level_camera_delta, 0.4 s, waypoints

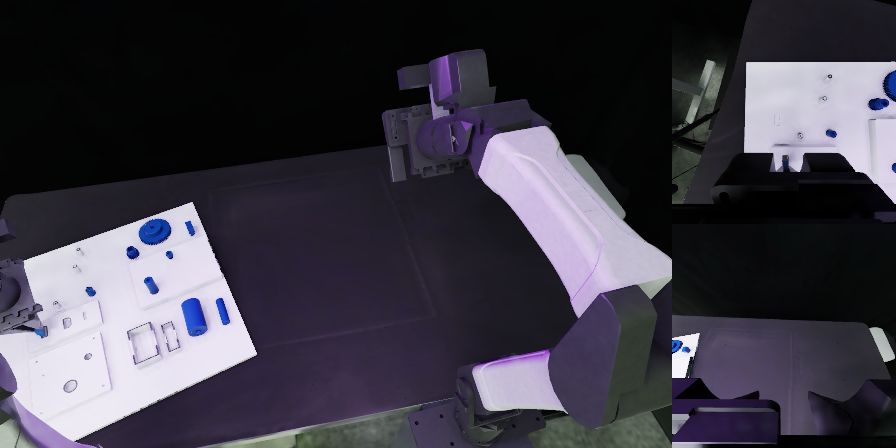R 130 497 517, -19 67 71, 97 1 25, 73. L -494 674 329, -18 92 35, 89 0 46, 6. Camera 719, 0 78 63, 100 0 0

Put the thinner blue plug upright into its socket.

R500500500 L498508503500500500494
